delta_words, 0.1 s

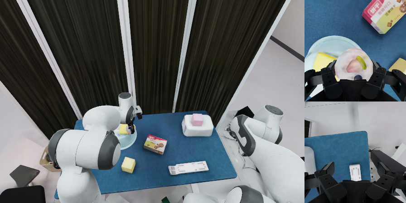R 520 816 429, 0 100 0, 0 0 -100, 85. L -137 945 639, 2 100 -1, 38 -1 -93, 64. Camera 1106, 1 72 69, 100 -2 0

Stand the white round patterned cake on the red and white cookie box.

L right 40 down 3 near 11 ccw 7 tipleft 1 close 40
